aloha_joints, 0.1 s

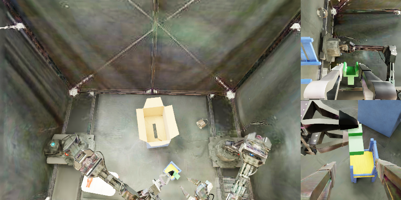R joints 63 4 16 -57 93 116, -201 -163 238, 59 63 -50, 73 -68 0, 44. L joints -35 36 -3 102 71 -34, -147 -105 205, 55 -84 -1, -1 -2 100, 27. Camera -234 23 1239, 44 -1 -90, 2 -100 1
[-0.614, 0.627, -0.057, 1.773, 1.239, -0.598, 0.52, 1.100, 0.072, 0.281, -0.991, 1.617, 2.029, 0.84]

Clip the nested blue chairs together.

[-0.614, 0.619, -0.060, 1.773, 1.241, -0.604, 0.00, 1.100, 0.072, 0.281, -0.991, 1.617, 2.029, 0.84]
